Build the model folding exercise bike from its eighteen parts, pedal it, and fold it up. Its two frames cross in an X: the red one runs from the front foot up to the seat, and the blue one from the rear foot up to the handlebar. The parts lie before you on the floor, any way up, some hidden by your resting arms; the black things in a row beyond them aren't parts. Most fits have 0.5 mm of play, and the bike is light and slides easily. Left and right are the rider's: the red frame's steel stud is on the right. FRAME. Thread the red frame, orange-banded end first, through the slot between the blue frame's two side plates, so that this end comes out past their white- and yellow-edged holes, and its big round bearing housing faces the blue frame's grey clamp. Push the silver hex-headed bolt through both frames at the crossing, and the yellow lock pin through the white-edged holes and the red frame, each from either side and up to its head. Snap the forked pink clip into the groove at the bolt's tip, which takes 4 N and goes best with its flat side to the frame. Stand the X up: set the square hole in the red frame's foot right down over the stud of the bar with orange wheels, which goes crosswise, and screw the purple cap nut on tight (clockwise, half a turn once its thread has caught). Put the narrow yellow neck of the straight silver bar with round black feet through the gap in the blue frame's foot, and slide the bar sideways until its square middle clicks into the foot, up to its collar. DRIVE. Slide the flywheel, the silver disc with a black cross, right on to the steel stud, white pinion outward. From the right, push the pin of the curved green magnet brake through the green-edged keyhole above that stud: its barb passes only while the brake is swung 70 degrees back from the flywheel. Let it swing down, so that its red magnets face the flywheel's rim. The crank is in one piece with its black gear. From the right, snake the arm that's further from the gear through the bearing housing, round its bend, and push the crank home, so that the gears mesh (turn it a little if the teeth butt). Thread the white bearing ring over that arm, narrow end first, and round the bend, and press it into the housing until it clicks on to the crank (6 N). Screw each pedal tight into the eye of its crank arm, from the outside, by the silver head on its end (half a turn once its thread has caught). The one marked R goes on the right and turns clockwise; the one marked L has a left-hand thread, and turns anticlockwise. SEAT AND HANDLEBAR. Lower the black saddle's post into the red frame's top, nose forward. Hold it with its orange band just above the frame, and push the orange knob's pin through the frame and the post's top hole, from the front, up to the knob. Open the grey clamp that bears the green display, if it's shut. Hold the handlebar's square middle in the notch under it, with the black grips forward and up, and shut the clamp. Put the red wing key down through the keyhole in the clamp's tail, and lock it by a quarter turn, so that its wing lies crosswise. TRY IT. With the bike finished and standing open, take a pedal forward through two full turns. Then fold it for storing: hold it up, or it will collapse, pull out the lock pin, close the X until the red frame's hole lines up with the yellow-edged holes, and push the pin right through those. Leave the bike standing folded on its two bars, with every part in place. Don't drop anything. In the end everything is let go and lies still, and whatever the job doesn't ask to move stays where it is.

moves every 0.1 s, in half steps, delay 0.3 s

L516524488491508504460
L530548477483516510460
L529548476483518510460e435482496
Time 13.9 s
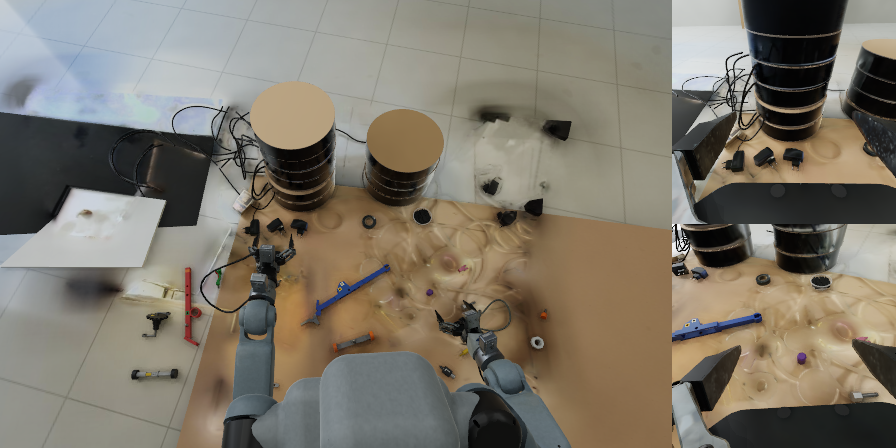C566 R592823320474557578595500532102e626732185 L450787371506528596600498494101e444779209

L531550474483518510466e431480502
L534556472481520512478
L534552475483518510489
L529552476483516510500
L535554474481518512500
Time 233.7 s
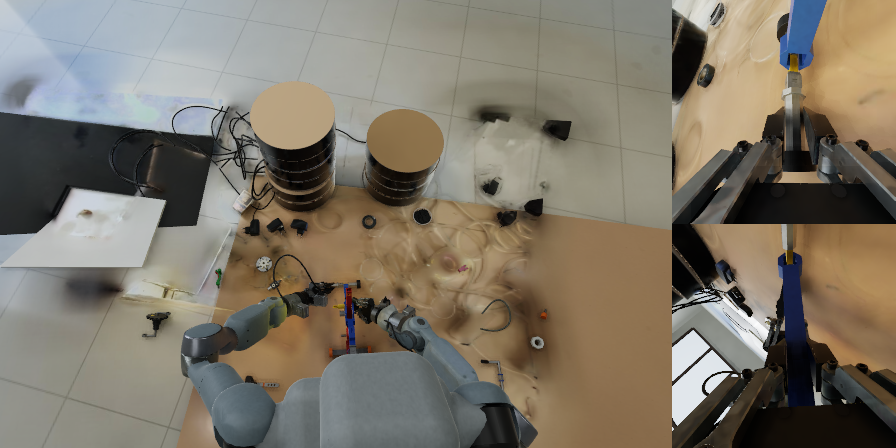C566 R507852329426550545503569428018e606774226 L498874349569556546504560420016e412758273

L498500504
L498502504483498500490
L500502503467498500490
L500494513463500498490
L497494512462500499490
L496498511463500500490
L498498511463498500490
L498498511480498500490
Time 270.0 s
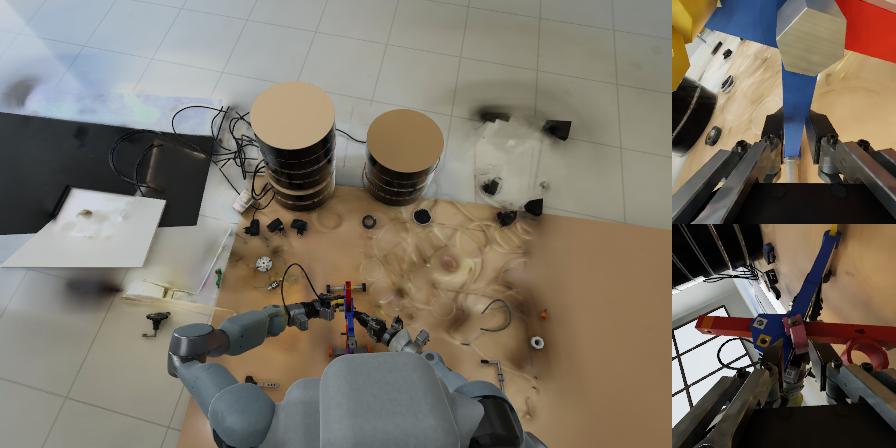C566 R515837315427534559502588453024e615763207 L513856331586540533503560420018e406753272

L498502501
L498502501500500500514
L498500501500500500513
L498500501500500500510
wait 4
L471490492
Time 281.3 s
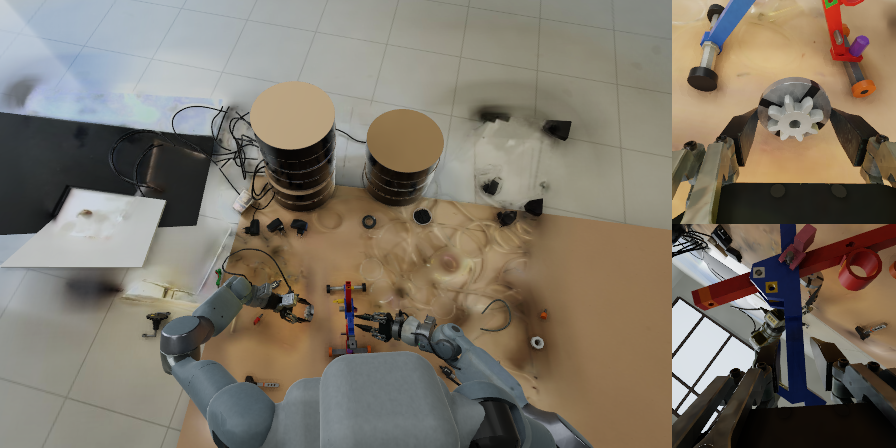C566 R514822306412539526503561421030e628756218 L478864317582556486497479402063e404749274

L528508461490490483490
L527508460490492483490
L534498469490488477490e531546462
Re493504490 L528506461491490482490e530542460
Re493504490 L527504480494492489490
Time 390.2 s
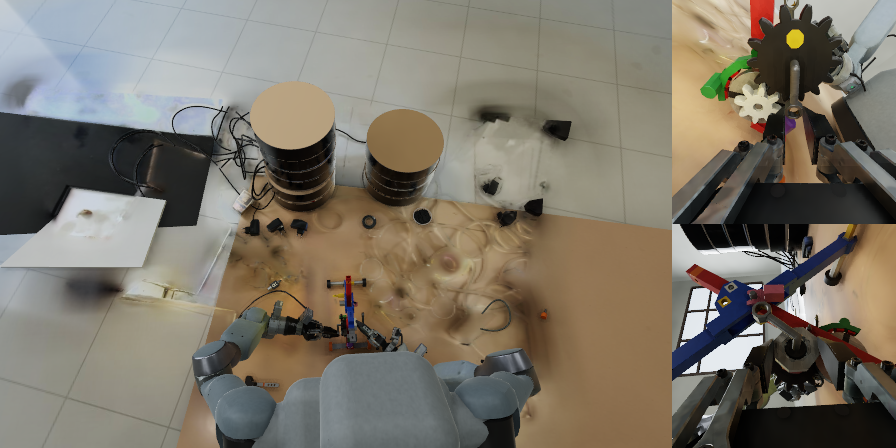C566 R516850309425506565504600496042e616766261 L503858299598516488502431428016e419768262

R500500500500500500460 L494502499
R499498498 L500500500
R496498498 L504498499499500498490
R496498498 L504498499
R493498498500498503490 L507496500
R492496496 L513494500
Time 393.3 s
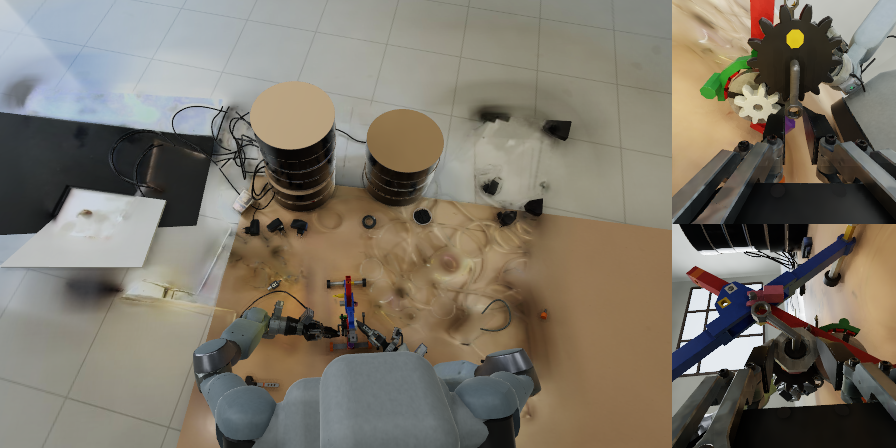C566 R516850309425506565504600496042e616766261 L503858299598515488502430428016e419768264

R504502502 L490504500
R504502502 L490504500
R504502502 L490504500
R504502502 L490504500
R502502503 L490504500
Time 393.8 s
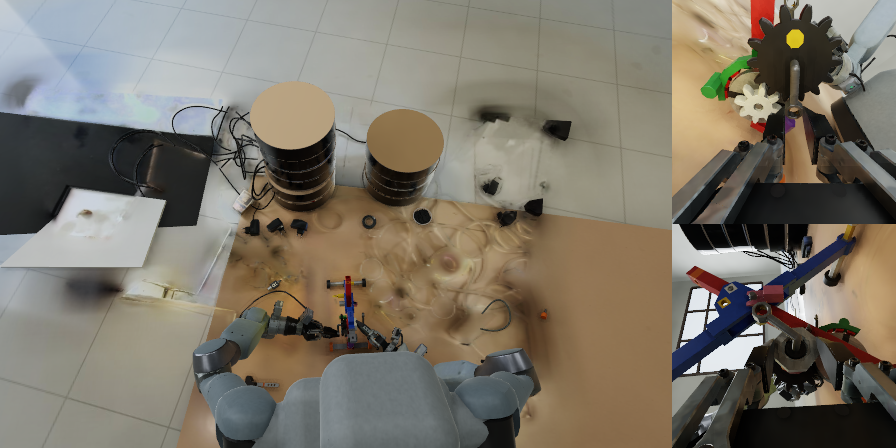C566 R516850309424506565504600496042e616766261 L503858299598516487502430428016e419767264

L493504500
L494504499
L496504501
L497504500
hold
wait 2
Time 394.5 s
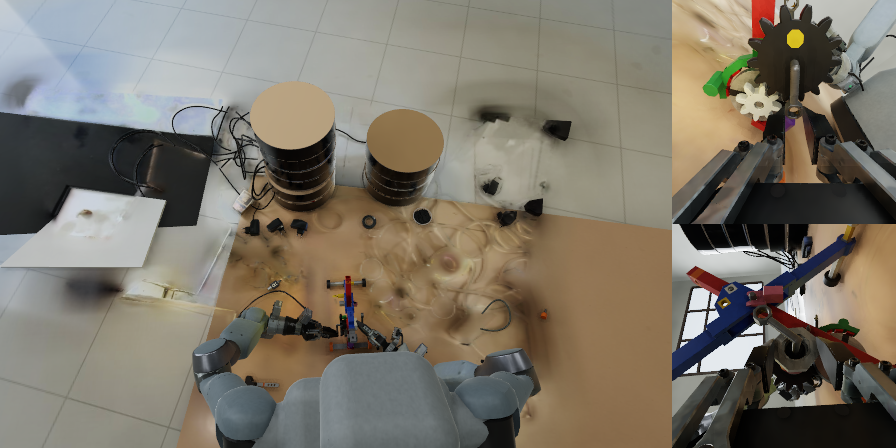C566 R516850309424505565504600496042e616766261 L502858299598516487502430428016e419767264

L506502501
R497500500 L511502502
R496500498 L516500501
R494498495 L517498500499500498490
R491498494 L519494498
R490498493 L522494499499500496490
R488496491 L526492498
R487496490498496501490 L529490498
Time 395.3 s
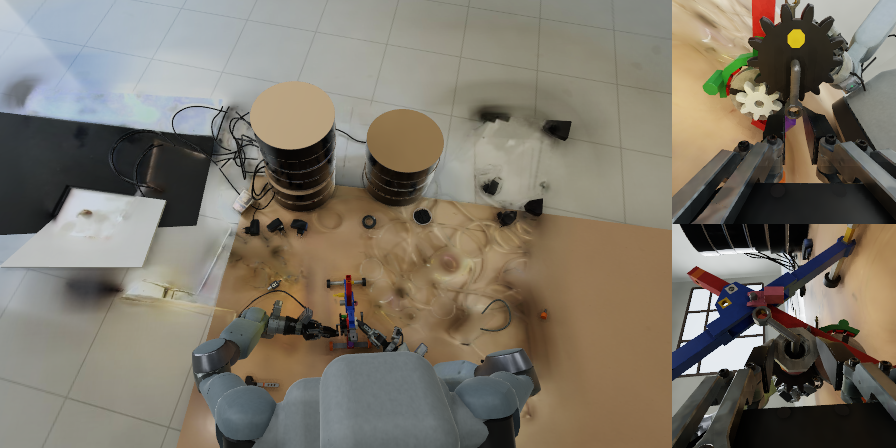C566 R517850310425505566504600496042e616766261 L502858299598517488503430428016e419767264

R487496490 L526490498
R484496489 L523490498
R483496488 L522490496e507500512
R483496488 L522490496e507500512
R483496488 L522492496
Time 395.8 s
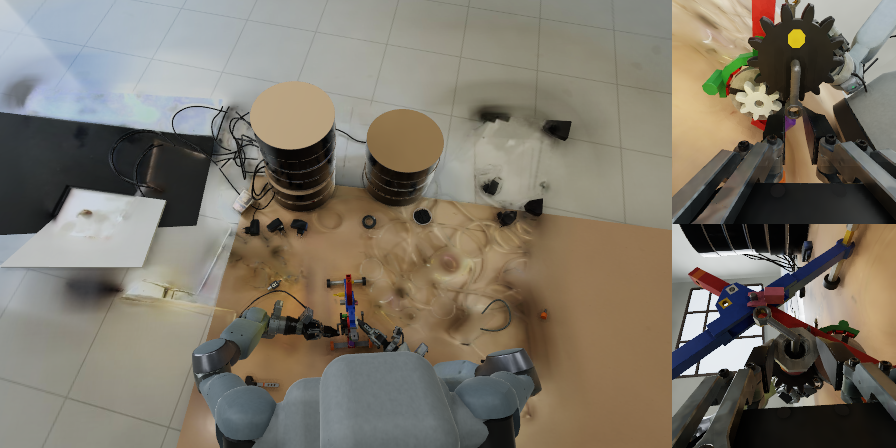C566 R517850311425506566505600497042e616766261 L503858299598517489503430428016e419767264

R483496488 L522490496
R483496488 L522490496
R483498488 L522490496
R483496488 L522490496
R483496488 L522490496
R483496488 L522490496
R483496488 L522490496
R483496488 L522490496
R483496488 L522490496
R483496488 L522490496
R486498488 L518492497
R489500488 L512496496
R490500490 L509496496500502497490
R491500492498498501490 L505498496
R492500493 L505500496500502500490
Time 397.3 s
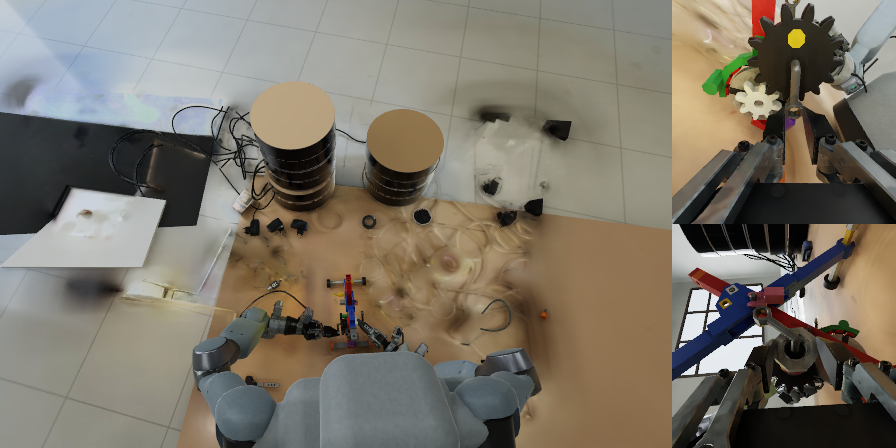C566 R517850311425506566505600496042e616766261 L503858299598516489503430429016e419767265

R494500492 L502500496
R494500492 L504500495
R492500493 L504500495
R492500493 L504500495
R494500492 L504500495
R494500492 L504500495
R492500493 L504500495
R492500493 L505500496
R494500492 L502500496
R494500492 L502500496
R492500493 L502500496
R492500493 L502500496
R494500492 L502500496
R494500492 L503500498
R497500492 L503500498
R501502494500500500490 L503500498
R501502494 L506500498
R504502495 L509500498
R505500496 L510500500
R505500496 L511500502
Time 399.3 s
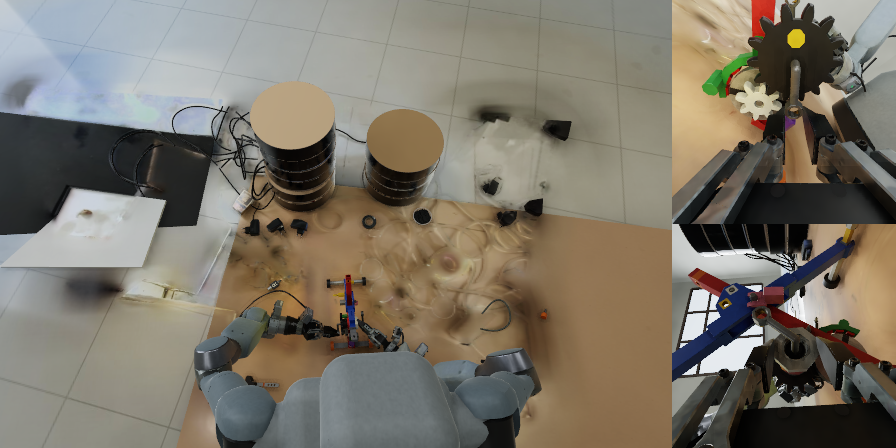C566 R517850310425506566504600496042e616766261 L503858299598516488503430429016e419767265

R498500494 L516498501
R490498493 L518496501
R490498493 L518496501
R486498491498496501490 L521494502
R482496489 L524492502499500496490
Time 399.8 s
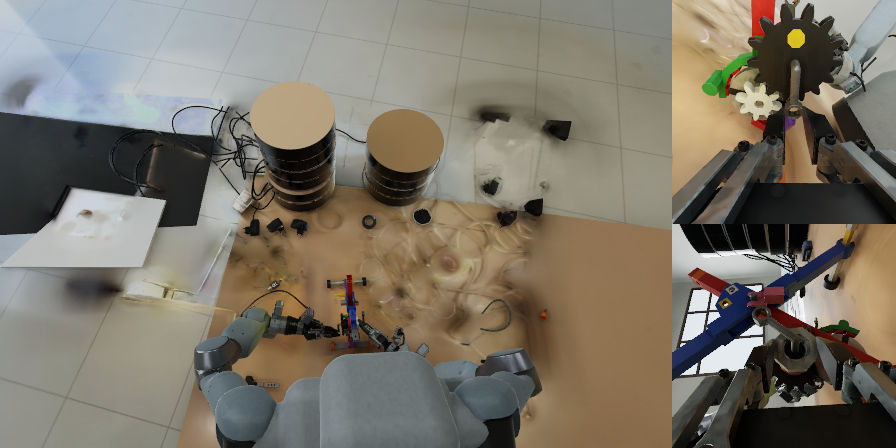C566 R518850310425506566504600496042e617766261 L504858299598516488503430428016e419767265

R478494487498496504490e498504491 L528488501
R475494484498496504490e497506490 L532486503501500494490e508500511
R476494485498496504490 L531486502501500494490e508500511
R475494484498494504490 L528488501
R475494484498494504490 L527488502
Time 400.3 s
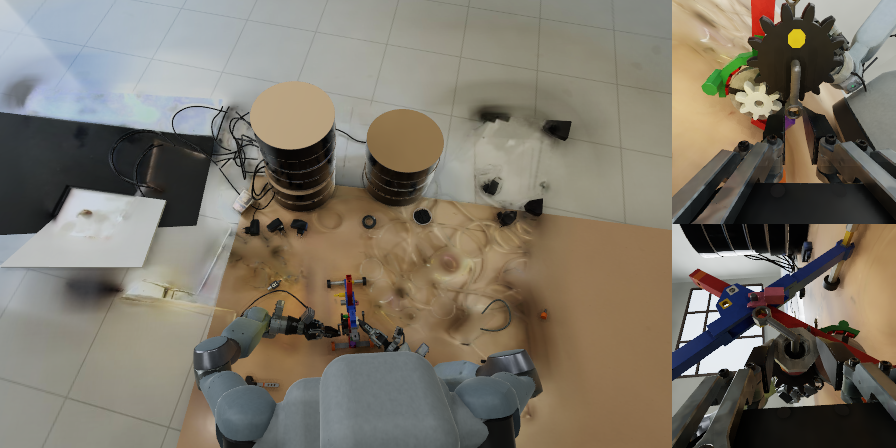C566 R518850311425506566505600496042e617766260 L504859299598517488503430429016e419767265

R475494484498494504490 L527486502
R475494484498494504490 L528486504
R475494484500494503490 L528488504
R475494484 L528488501
R477494482 L527486502
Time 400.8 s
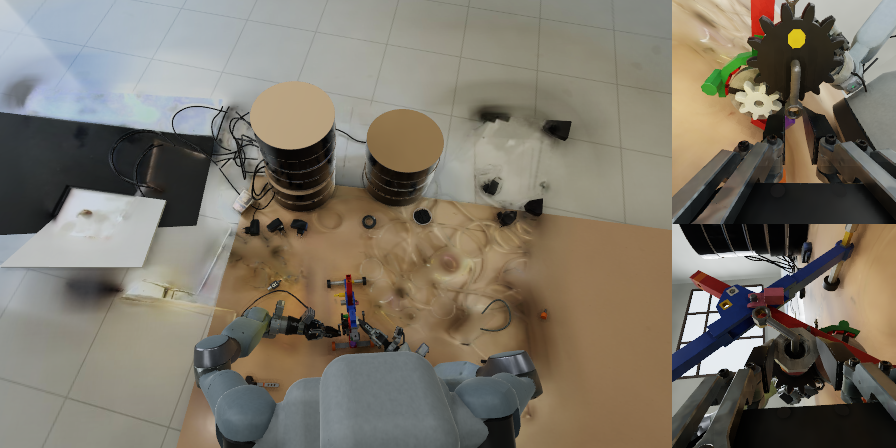C566 R518850311425506566504600496042e617766259 L504859299598517488503430429016e419766266

R477494482 L528486504
R475494484 L530488503
R475494484 L528488501
R477494482 L527486502
R477494482 L528486504
R475494484 L530488503
R475494484 L527488502
R479496486 L524490502
R483498488498496501490 L518492501
R487498490 L514494502500500497490
R490500490 L511496502
R490500490498498501490 L510498500
R491500492 L507498500500498500490
R491500492 L508498501e495496504
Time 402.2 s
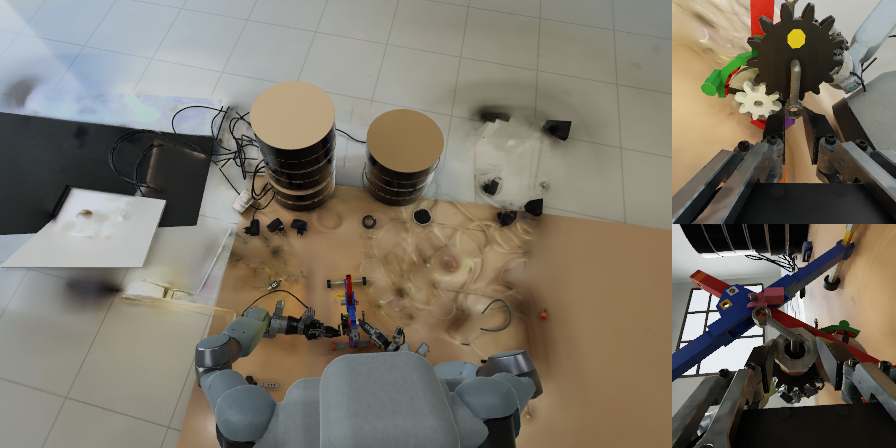C566 R518850311425506566504600496041e617766259 L504859299598516487502430429016e420767266

R491500492 L508498501
R491500492 L507498500
R491500492 L508498501
R491500492 L508498501
R491500492 L508498501
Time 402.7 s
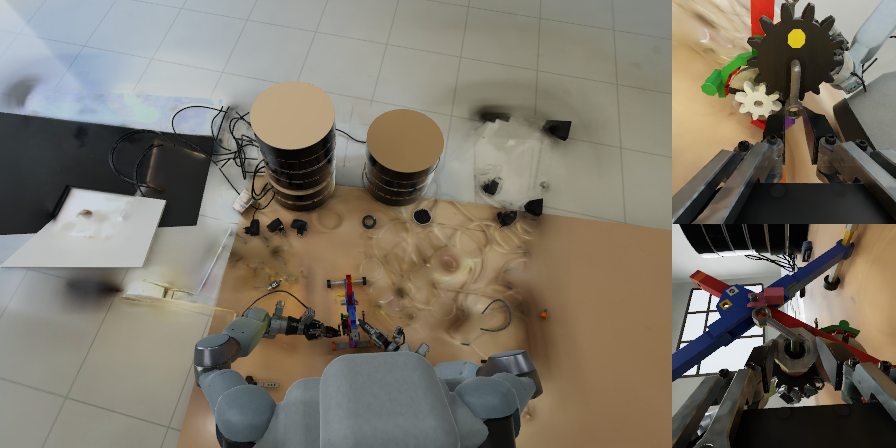C566 R518850311425506566504600496041e617766259 L504859299598516488503430429016e419766267

R491500492 L508498501
R492500493 L508498501
R492500493 L508498501
R492500493 L508498501
R492500493 L508498501
R492500493 L508498501
R492500493 L508498501
R495502494 L510498503
R498502494499500498490 L514498505
R494502492 L519494508
R492502489 L521490512502498496490
R490504487498498501490 L524486515
R489504486 L528484517502498493490
R489504486 L529482518502498493490
R488504484496496501490 L531480522502496493490
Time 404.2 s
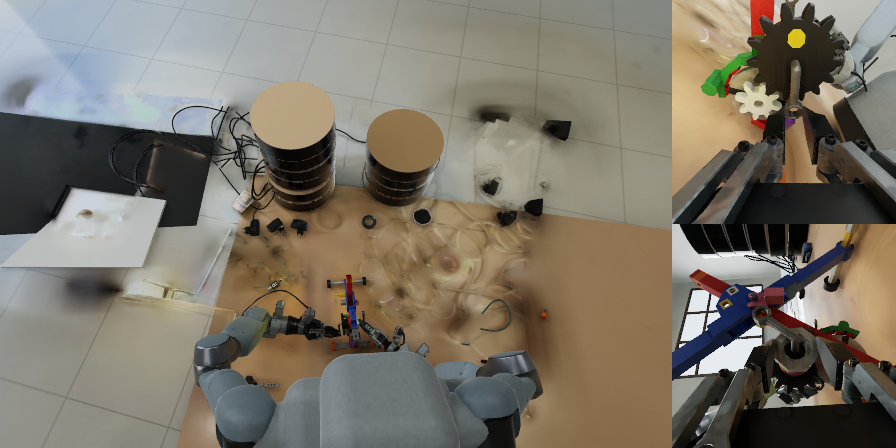C566 R518850311426506566505600497041e617766259 L504859299598517488503430428016e419766267

R487504482496496501490 L535476524502496493490
R486504481496496501490 L536474525504496492490
R484504479496496501490 L534476522504496492490
R484504479496494501490 L532476523502496493490
R484504479497494500490 L532476523502496493490
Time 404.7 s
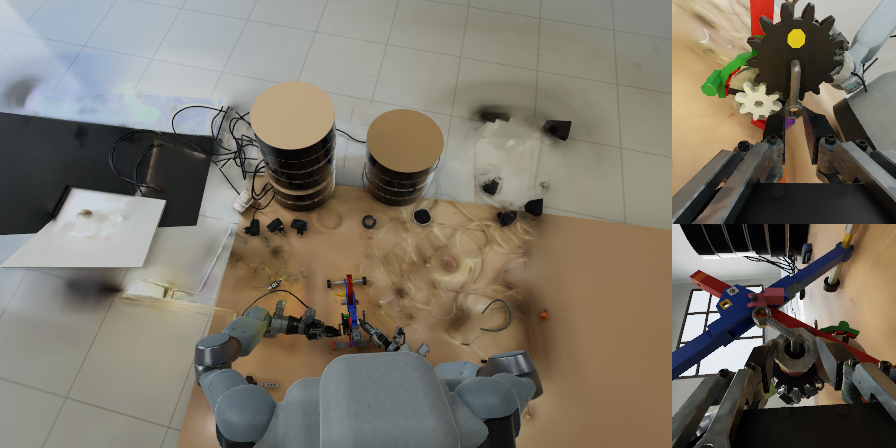C566 R519850311426506567505600496041e617766259 L505859299598517488503430428016e419766267

R482504479 L531476522502496493490
R482504479 L530476520502498493490
R482504476497496502490 L530476520501498492490
R482504476497496502490 L530476520503498490490
R482504476496494501490 L530476520504498492490
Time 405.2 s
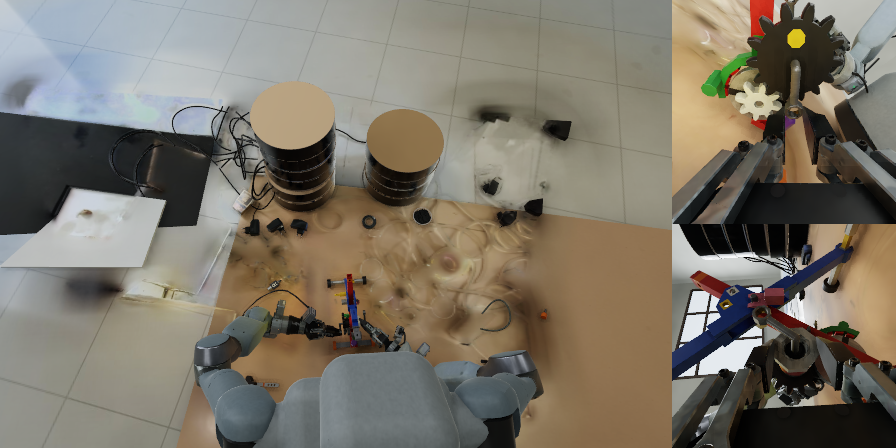C566 R519850311426506567505600496041e617766259 L505858300598517488503431428016e419766267

R482504476496494501490 L530476520502496493490e504496512
R482504476496494501490 L530476520502496493490
R482504476497494502490 L529476518502498493490
R482504476497494502490 L530476520504498492490
R480504477 L530476520504498492490
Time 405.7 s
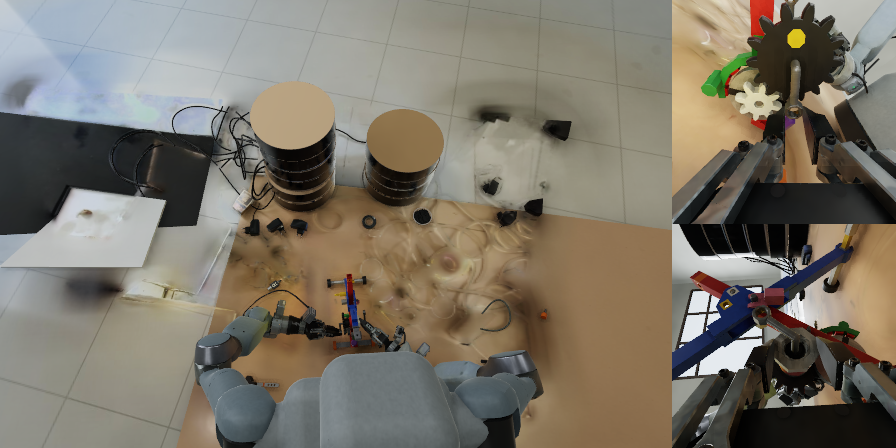C566 R519850311426506567505600496041e617766259 L505859300598517488503430428016e419766268

R480504477 L530476520502498493490
R482504476 L530476520501498492490
R500500500500500500490 L500500500500500500490
hold
R498500497 L505496504
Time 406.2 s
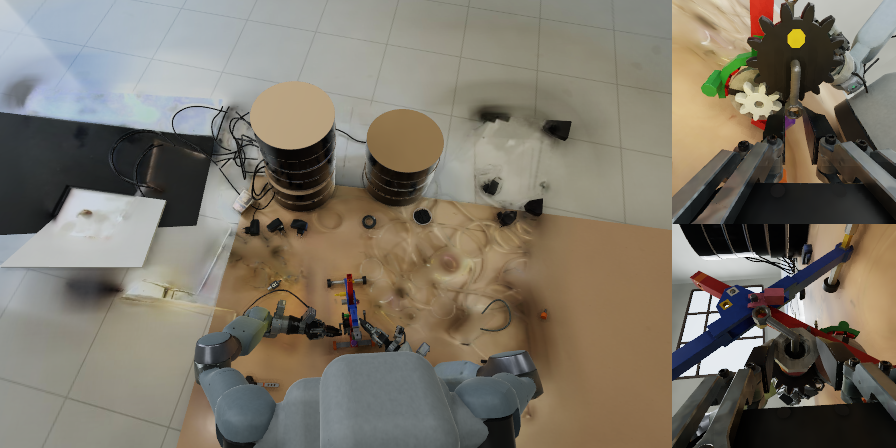C566 R519850311426506567504600496041e617766259 L505859300598517488503431428016e419765268

R498500497 L505496504
R498500497 L505496504
R498500497 L505496504
L505496504
L505496504
L505496504
L505496504
L505496504500500497514
L505496504500500497507
L506496505
L503492508
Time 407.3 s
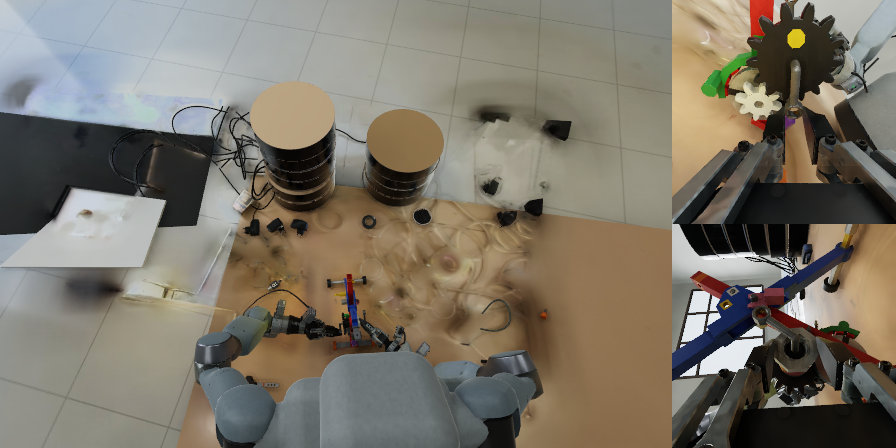C566 R519850311426506567504600496041e617766259 L505859300598517488503431428016e419765268

L506492508
L505494506
L502484516501498502500
L500474523501496502500
L499466528
L502470526
L502470529
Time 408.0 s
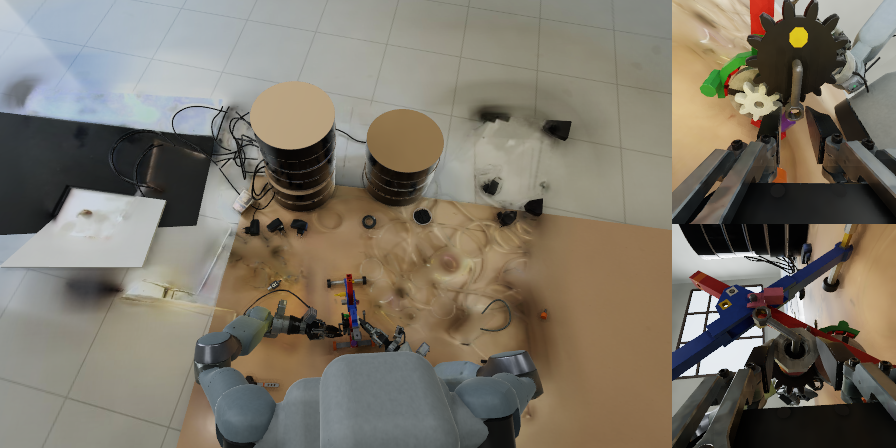C566 R519850311425506566505600496041e617766259 L506858300598518488504431428022e419765268

L500472530
L500480523
L503484518
L504486515
L505488514
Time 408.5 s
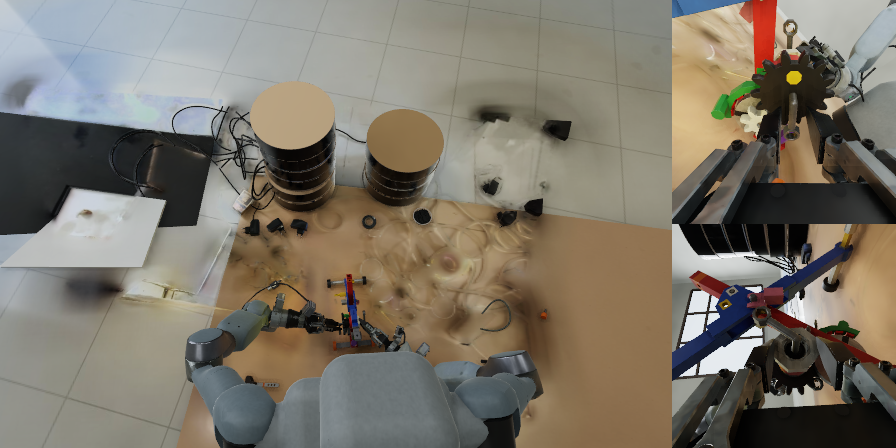C566 R519850311425506566504600496041e617766259 L505853305598518488504431428022e414761270

L508490511
R497500500 L514490509
R496498498 L517490510
R491496494500498503490 L519486508502500496500
R487496492 L522484509
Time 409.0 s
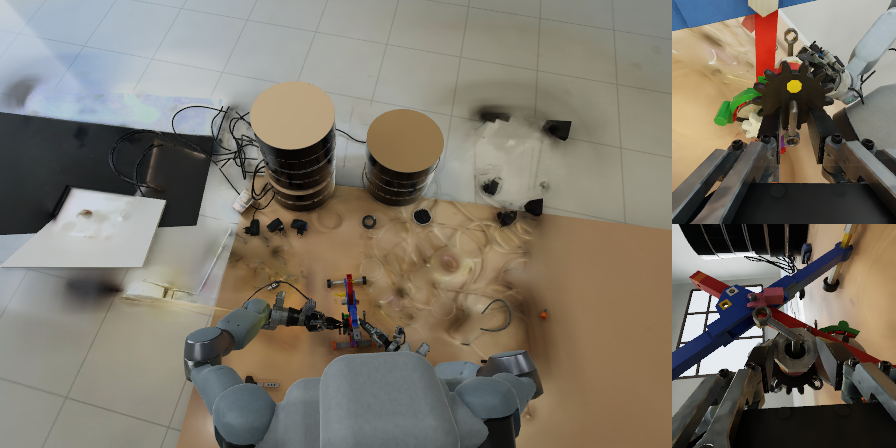C566 R519850311425506566504600496041e617766259 L505852306598518489505431428022e414761270

R484494492 L524482509501500494500
R484492492500496503490 L522482509501498494500
R484492492 L520484510501498494500
R484494492 L520484510
R484492492 L519482508
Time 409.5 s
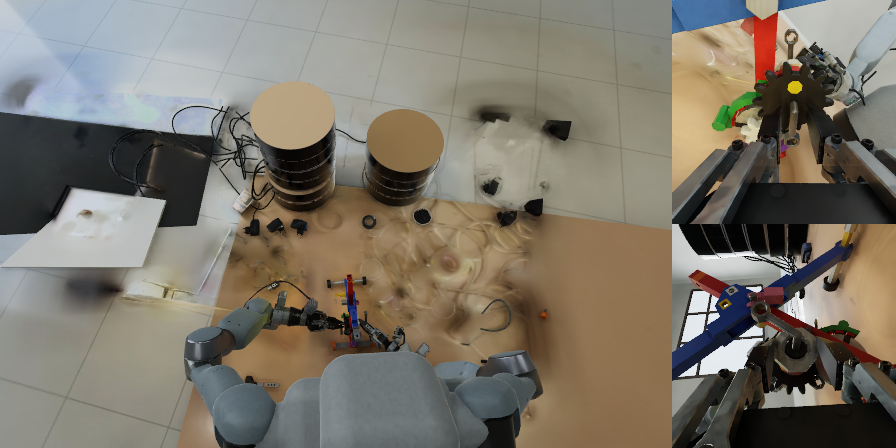C566 R518850311425506566504600496042e617766259 L507852306598518488504431428022e414761270

R484492492 L520482510
R484494492 L520482510
R484492492 L519482508
R484492492 L519484508
R484492492 L519484508
R484492492 L520482510
R484492492 L520482510
R484492492 L519482508
R484492492 L519482508
R484492492 L520484510
R484492492 L520484510
R484492492 L519482508
R488494494501498502490 L516484508
R492496496 L512488509
R496498498501500502490 L509490508502498496500
R498500501 L506492511
L507490510
L507490510
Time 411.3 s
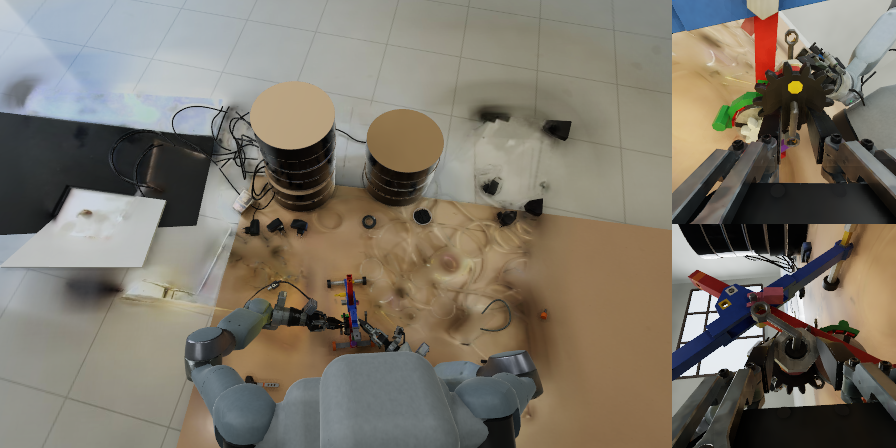C566 R518850311425506566504600496042e617766259 L507852306598518488504431428021e414761270

L507490510
L507490510
L507490510
L507490510
L507490510
L506492508
L506492505
L506492505
L506492505
L506492505
L506492505
L506492505
L506492505
L506492505
L506492505
L506492505
R500498500 L506492505
L506492505
R500498500500500500514 L506492505
R500498500500500500514 L506492505
R500498500500500500512 L506492505
R505502504
R508502504
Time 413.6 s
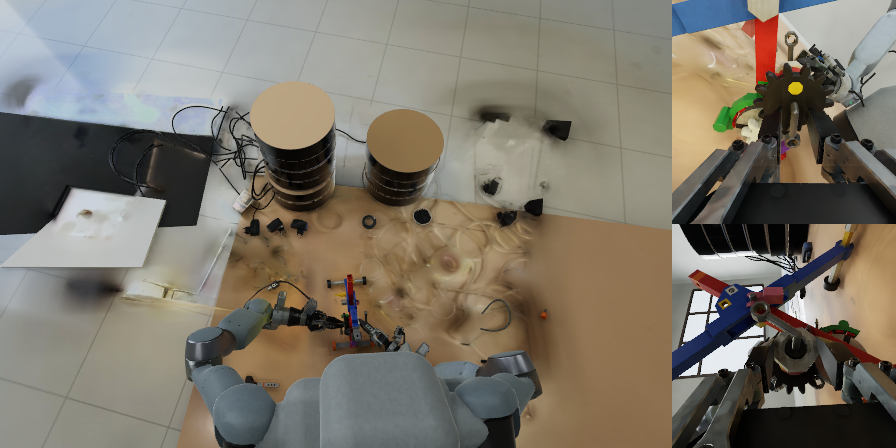C566 R518850311425505566503600496046e617766259 L507851306598517489504431428021e414761270

R508502504
R505502504
R505502504
R506502505 L475496504
R508502504 L452492506
R507502502 L432494509
R505502504 L424498509
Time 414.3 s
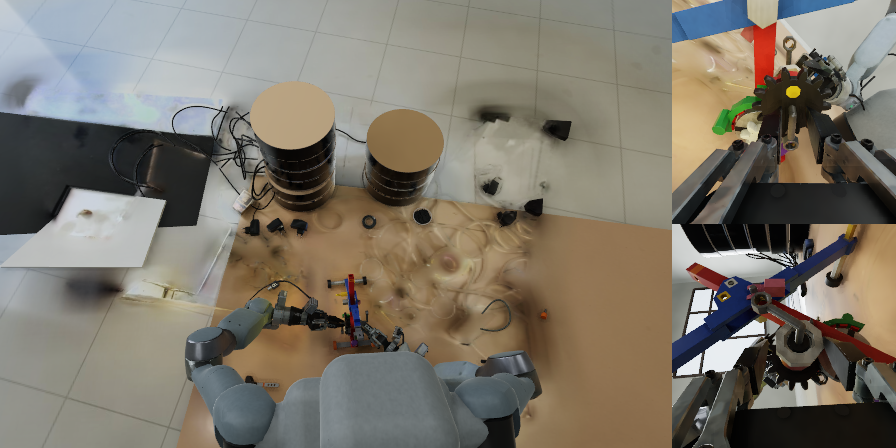C566 R517849310425505566503600496054e617766259 L507850307598516489503431428021e414761270

R528500484 L454502505
R551498464502500496500 L480506503
R561500454 L492504499
R546498471513494490465 L492504499
R533496488526488485465e515490486 L492504499
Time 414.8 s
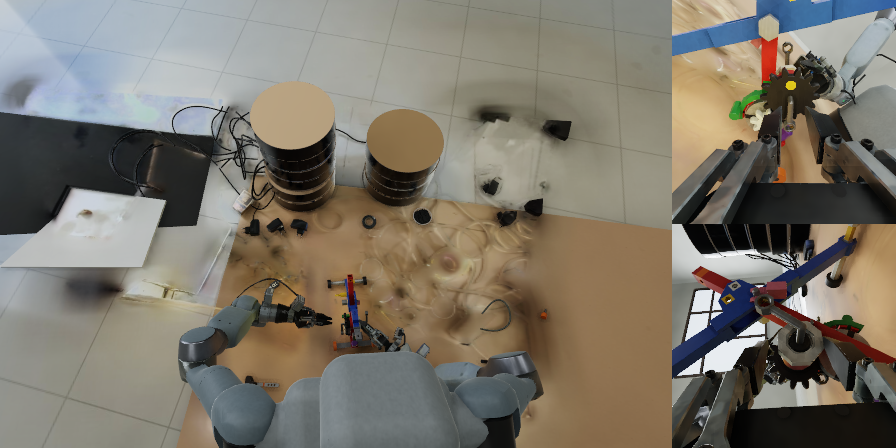C566 R520849308425505566503600496054e618766258 L496848309598516489503431427021e411759270

R532496506531488482475e512492493 L492504499
R535500516530492480492 L492504499
R526498515528488481500 L492504499
R524496515530486480500 L493504498e495492506
R525496514530488480500 L496502498e495490506
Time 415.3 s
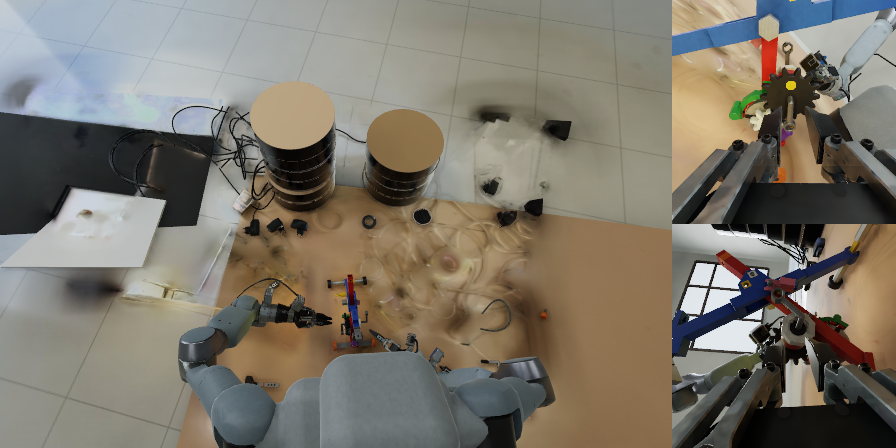C566 R528848302420502560513598514021e622763256 L496848309598516489503431427021e411759270

R522496513530488483500e510490500 L496504495
R522498513531486482500e512490496
R528500521530490480500
R529498518530490480500
R523494518530488480500
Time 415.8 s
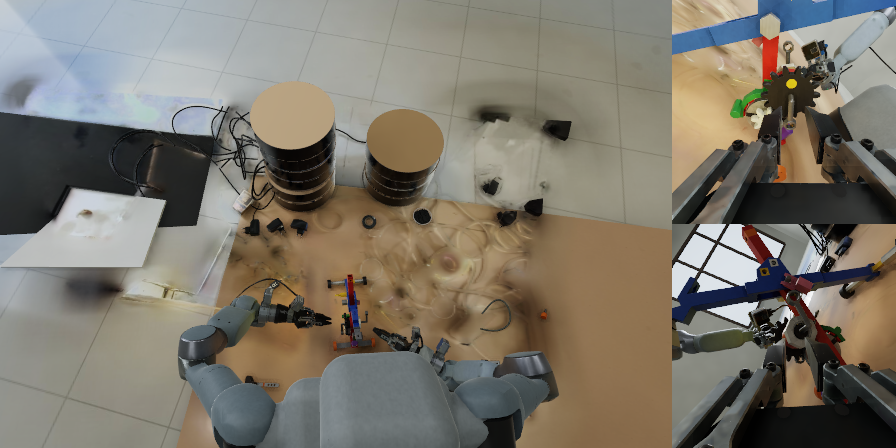C566 R531846303413500549524588542020e624760259 L496848309598516489503431427021e411758271

R521498514528488481500
R519496516530488483500e514488495
R500498517520492487500e506498485
R495500526510500493500
R486498518
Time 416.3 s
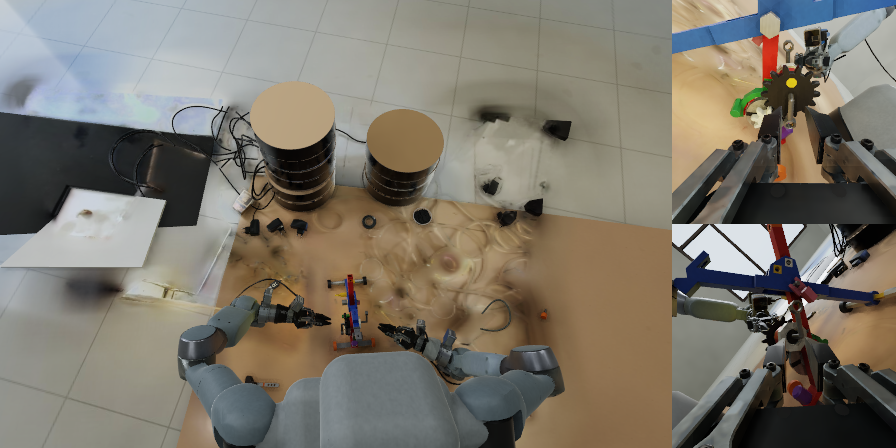C566 R535845305408504538530569566020e627757261 L496848308598516489504431427021e411758271

R485498514
R486498511504500499500e495510484
R487498510e498510477
R491498514
R490498513502500499500 Le496492508
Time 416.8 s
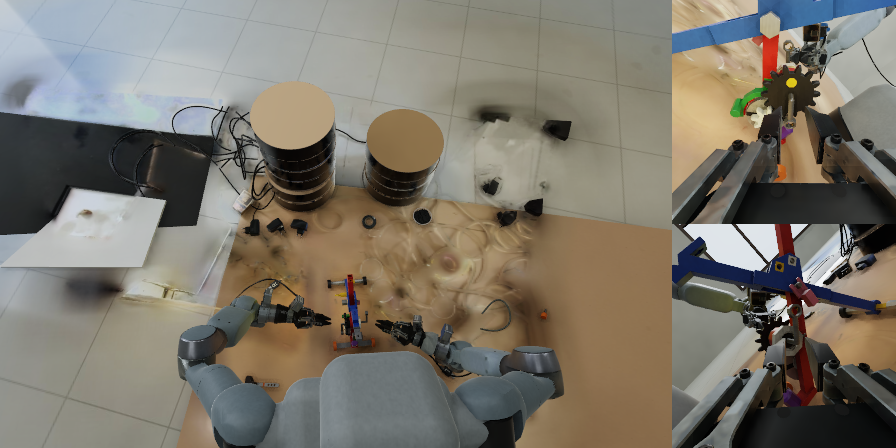C566 R533846308407506536531562572020e627757260 L496848308598516489504431427021e411758271

R492498509 Le497492510
R497496510e498504487
R501498504e498506484
R503498508
R504498505
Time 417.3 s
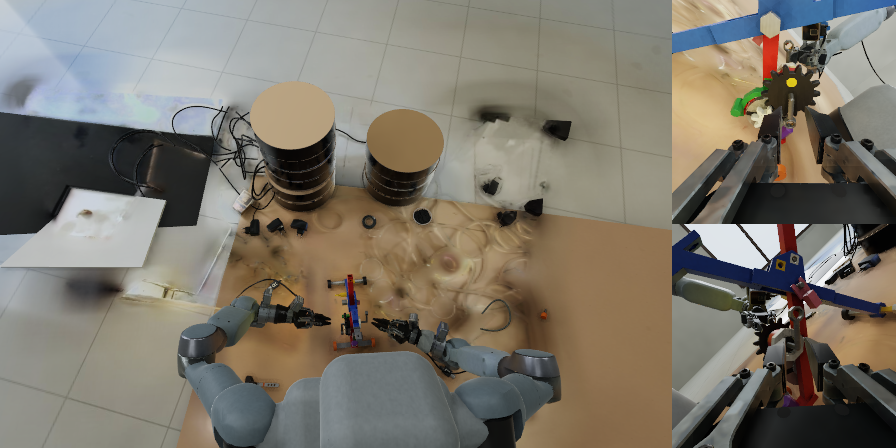C566 R530846309407506535531561573020e626759258 L495848308598516490504431428021e411757272

R502498503
hold
R502500503
R502500503
R504500505
R504500505
R504500505
R504500505
R504500505
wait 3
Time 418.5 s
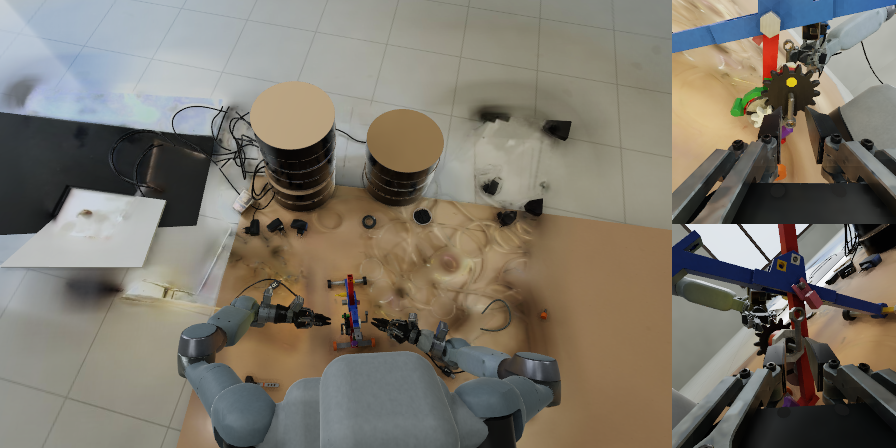C566 R530845310407506535531561573020e626759256 L495848308598516489504431428021e411757272

hold
R491500504
R484502509503502500500
R480502510
R483502508
R487500510e491512482
R486500508e490514477
R490500510
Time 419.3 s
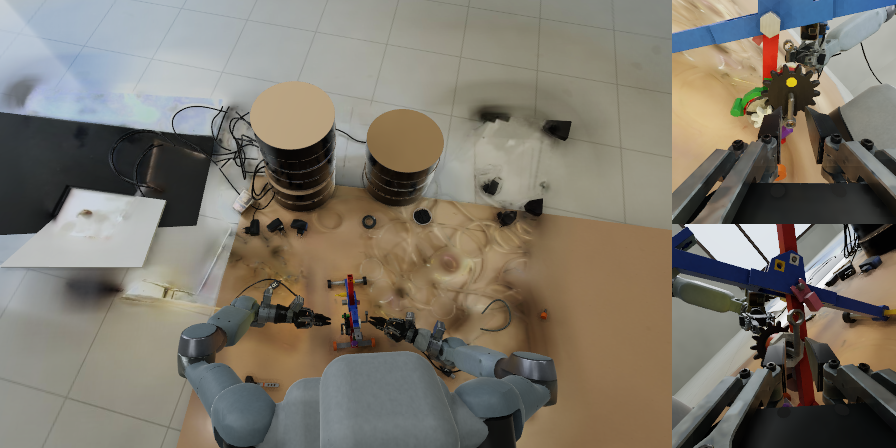C566 R527846311407505536532560573020e624761256 L495848308598516489504431428021e411757272

R491500504
R493502500
R496502501
Re497504490
R500500500500500500481e499504488
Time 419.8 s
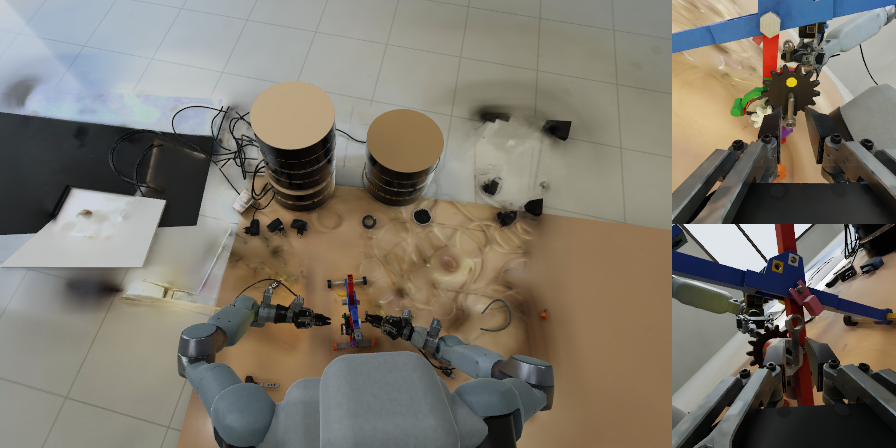C566 R524846313407505537532560573020e623763254 L495848308598516489504431428021e411757272

R502500499500500500480
R499500496500498500489
R499500498500500500495
R500500497500500500495
R499500498500500500495
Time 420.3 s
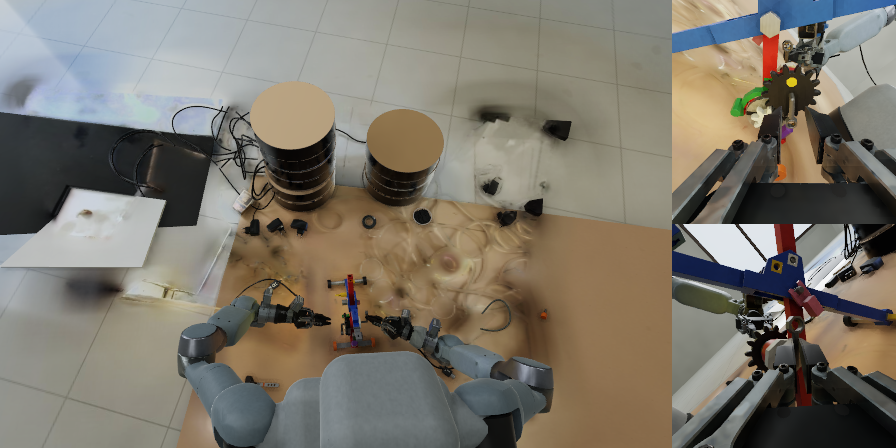C566 R524846313407505537532560573007e623763253 L495848308598516489504431428021e411757272

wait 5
R499502498494498499495
R499502498489498498495
R500502500480500497495
R500504500476500498495
R499504498472498499495e516486495
R500504500470498497495e518484497
R500502500470500497495
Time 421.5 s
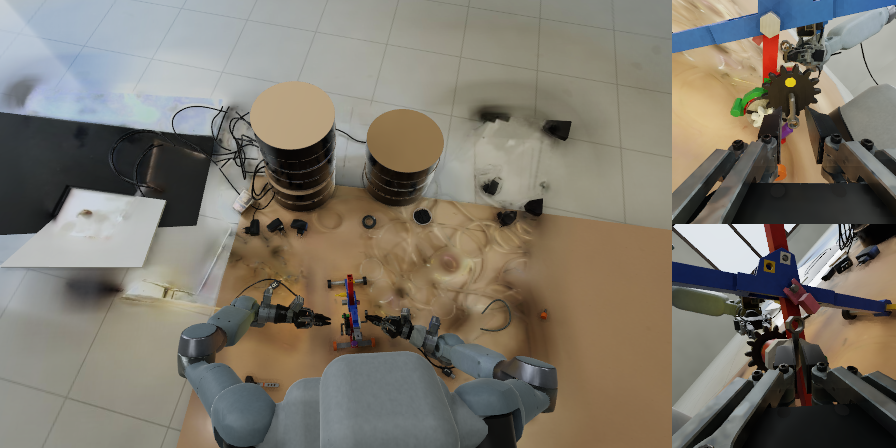C566 R524846314407510536533567566007e625761253 L495848308598516489504431428021e411757272

R499502498468500497495
R499504498468500497495
R499502498468498497495
R499502498468498497495
R499502498468498497495
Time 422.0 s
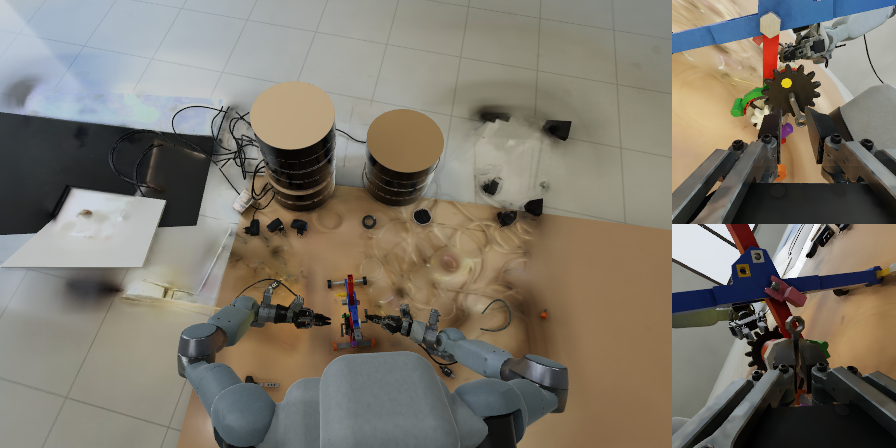C566 R524848315408522531535582545007e629757254 L495848308598516489504431428021e411757272

R499502498469500498495
R498502501472500499495
R498502501473498498495 Le498492507
R500500500475498496495 Le499492508
R500500500482500499495e500498500
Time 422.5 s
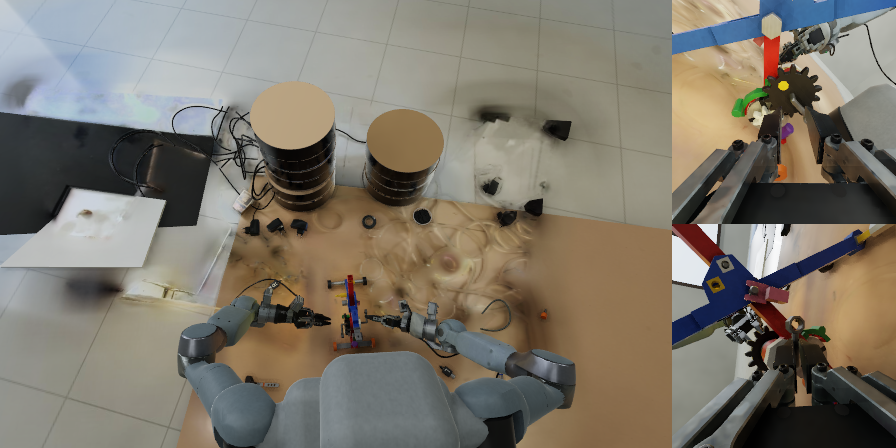C566 R524850314408532523537591519007e631754256 L495848308598516489504431428021e411757272

R500498500486500501495e499502498
R498498501493500500495 L470504510503498508500
L442508519508494514500
R498498504 L428508521509494516500
R498498504 L433510520509492516512
